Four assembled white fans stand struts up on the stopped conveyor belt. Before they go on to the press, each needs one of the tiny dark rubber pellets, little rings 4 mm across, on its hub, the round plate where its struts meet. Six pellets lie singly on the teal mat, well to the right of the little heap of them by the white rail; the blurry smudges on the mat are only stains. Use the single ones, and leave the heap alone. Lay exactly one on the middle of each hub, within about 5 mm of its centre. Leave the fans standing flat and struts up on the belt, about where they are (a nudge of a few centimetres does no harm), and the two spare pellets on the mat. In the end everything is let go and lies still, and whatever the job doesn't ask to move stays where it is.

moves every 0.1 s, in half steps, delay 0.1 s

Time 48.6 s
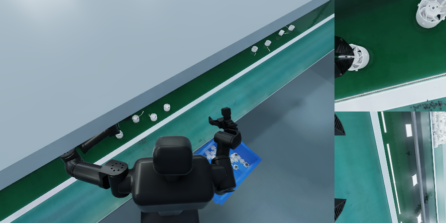C559 R588793422478557579595495530094e579791307 L417819399500600502532502405002e385739326

L504510501
L506512499
L504510499
L504506499
L504504499
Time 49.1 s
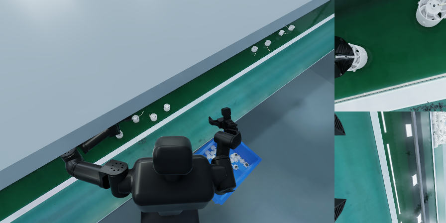C559 R588793422478557579595495530094e579791307 L417820399500600502532502405002e385740326

L504504499
L502504498
L502502498
L502502498
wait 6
L502500500500500500514
L502500500500500500513
L500488500500500500511
L500474500500500500505
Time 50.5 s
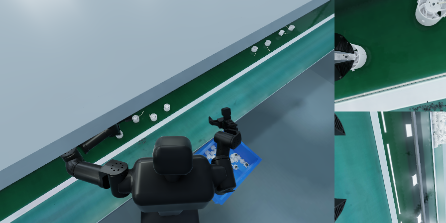C559 R588793422478557579595495530094e579791307 L417821399501600501532501405011e385739326

L494452501500500502540
L487440502500500502540
L484432501502500500540
L480428498502498500540
L478434500504498501540
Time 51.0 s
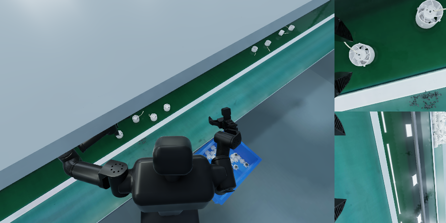C559 R588793422478557579595495530094e579791307 L416808398501600500532499405057e384735325

L477444502504500501531
L486468500502500500518
L493486503502500500507
L498496502
L498496502
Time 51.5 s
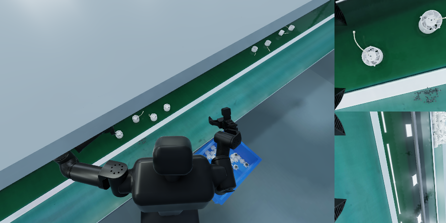C559 R588793422478557579595495530094e579791307 L413800397500600501532501405094e382731323

L498496502
L498496502
L498496502
L498496502
L498496502
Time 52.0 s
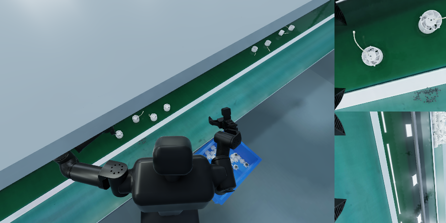C559 R588793422478557579595495530094e579791307 L413800397501600501532501405095e382731323

hold
hold
hold
hold
hold
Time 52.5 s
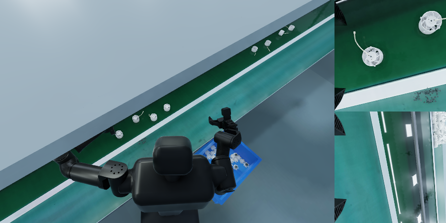C559 R588793422478557579595495530094e579791307 L413800397500600501532501405095e382731323

hold
hold
hold
hold
hold
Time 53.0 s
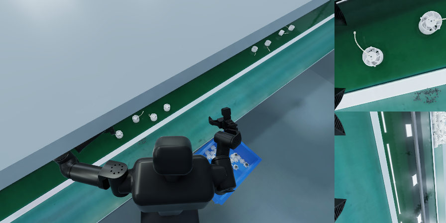C559 R588793422478557579595495530094e579791307 L413800397500600501532501405095e382731322

done
